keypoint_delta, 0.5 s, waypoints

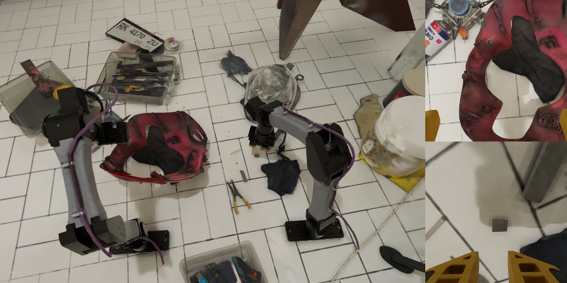R 169 914 504, -3 100 2, 95 4 -31, 19. L -338 674 416, -4 89 46, 100 0 10, 93. Camera 984, -1 87 50, 100 2 0

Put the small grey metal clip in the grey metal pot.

R497525497515502492506498493 L500500500
